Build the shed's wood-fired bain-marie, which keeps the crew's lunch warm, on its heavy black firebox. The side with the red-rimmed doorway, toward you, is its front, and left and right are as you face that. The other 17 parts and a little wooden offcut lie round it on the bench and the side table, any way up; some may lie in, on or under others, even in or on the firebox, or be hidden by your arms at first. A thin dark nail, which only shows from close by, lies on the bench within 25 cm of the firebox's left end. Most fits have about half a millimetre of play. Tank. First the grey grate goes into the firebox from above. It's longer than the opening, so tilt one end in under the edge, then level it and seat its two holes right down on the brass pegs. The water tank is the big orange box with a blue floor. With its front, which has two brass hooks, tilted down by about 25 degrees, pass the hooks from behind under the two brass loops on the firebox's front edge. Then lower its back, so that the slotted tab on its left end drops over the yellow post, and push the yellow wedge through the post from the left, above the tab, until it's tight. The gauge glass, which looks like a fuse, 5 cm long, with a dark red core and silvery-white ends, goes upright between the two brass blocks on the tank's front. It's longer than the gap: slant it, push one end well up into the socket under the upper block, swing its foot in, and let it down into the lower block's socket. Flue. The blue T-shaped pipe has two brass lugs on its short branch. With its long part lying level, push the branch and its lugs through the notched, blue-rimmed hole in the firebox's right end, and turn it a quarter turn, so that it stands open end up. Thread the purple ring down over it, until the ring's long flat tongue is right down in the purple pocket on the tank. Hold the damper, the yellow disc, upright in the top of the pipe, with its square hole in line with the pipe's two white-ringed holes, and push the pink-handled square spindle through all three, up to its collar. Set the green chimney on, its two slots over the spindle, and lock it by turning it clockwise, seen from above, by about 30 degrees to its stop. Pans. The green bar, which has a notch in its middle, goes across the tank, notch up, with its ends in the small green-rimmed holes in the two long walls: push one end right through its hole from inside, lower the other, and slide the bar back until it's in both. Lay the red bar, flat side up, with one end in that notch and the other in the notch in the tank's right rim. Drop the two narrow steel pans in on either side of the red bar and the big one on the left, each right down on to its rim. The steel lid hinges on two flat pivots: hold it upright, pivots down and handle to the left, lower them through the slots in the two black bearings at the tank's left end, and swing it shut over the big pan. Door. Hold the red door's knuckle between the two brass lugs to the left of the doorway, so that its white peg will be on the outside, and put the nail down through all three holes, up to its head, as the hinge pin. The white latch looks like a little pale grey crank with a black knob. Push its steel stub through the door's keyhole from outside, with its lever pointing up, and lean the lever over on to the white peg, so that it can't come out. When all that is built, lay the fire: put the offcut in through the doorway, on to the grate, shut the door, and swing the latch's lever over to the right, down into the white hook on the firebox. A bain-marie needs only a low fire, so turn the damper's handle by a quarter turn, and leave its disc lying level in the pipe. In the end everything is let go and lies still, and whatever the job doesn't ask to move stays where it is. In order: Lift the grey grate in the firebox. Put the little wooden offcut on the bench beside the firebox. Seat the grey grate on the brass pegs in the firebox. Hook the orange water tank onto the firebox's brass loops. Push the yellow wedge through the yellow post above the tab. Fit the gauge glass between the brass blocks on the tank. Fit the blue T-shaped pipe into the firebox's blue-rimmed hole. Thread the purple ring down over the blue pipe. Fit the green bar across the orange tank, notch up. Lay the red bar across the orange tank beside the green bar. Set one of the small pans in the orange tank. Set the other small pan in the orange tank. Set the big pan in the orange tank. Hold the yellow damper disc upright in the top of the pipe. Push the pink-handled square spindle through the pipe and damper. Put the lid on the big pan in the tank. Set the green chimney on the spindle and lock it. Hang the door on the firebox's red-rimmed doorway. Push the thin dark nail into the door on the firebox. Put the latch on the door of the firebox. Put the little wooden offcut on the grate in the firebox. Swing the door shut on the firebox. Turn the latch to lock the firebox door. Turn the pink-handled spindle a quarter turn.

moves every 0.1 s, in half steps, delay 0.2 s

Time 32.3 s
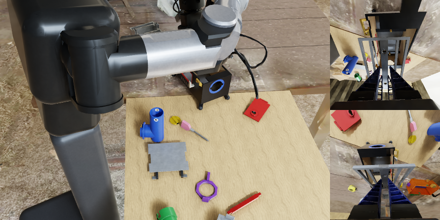C546 R533677483491598516410499456018e526604405 L530679490514594470590501544029e455614525

L500500500500500500484
L500500500500500500483
L500500500500500500483
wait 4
R500498500500500498514
R500498500500500498512
R500500500502500500509
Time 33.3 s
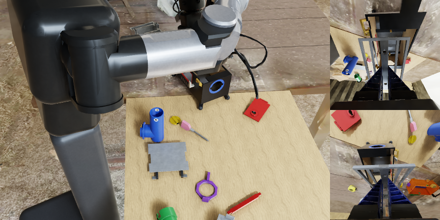C546 R533677483491598516410499456019e526604405 L530680490514595470590501544018e455614525

hold
hold
hold
hold
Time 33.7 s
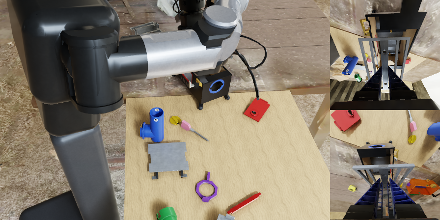C546 R532677483491598516410499456029e526604404 L530680490514595470590501544018e455614525

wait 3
R502484498
R502468496
R502454496
R501450494
R503456494
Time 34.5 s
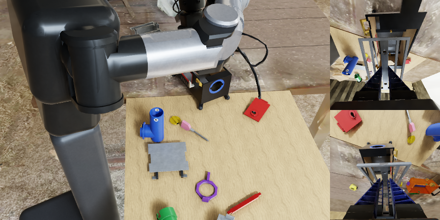C546 R533674482492598516410500457029e527603404 L530680490514595470590501544018e455614525

R504464496
R502480498
R500492500
hold
